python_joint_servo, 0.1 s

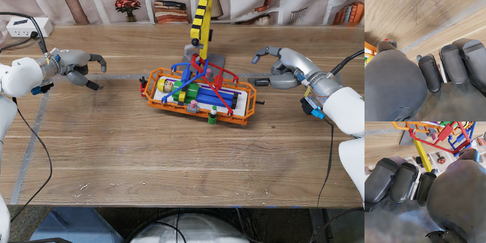R joints -60 -29 3 -123 -19 -17 35, 565 -159 250, 20 75 -62, -96 26 0, 54, tips -40 -138 230, -35 -200 231, -10 -145 132, 11 -149 125, 27 -153 115. L joints 32 38 8 -74 39 -24 -40, 644 275 134, 1 -40 -92, 100 0 2, 52, tips -34 135 238, -33 196 237, -4 146 139, 19 148 135, 33 153 123. Camera 38 34 879, 52 -1 -86, -2 -100 0
right.servo_j([-1.048, -0.512, 0.056, -2.142, -0.333, -0.296, 0.613])
right.gripper.move(0.054)
right.move_thumb(-0.040, -0.138, 0.230)
right.move_index(-0.035, -0.200, 0.231)
right.move_middle(-0.010, -0.145, 0.132)
right.move_ring(0.011, -0.149, 0.125)
right.move_little(0.027, -0.153, 0.115)
left.servo_j([0.554, 0.670, 0.133, -1.286, 0.675, -0.420, -0.705])
left.gripper.move(0.052)
left.move_thumb(-0.034, 0.135, 0.238)
left.move_index(-0.033, 0.196, 0.237)
left.move_middle(-0.004, 0.146, 0.139)
left.move_ring(0.019, 0.148, 0.135)
left.move_little(0.033, 0.153, 0.123)

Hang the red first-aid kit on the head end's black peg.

finish()
